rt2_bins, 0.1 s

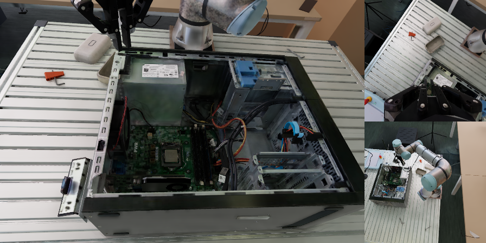R 372 -190 239, 0 0 -100, -56 83 0, 14. Camera 735 -123 484, -59 11 -80, 5 99 10

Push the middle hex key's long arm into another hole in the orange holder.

0 135 151 128 128 128 137 216
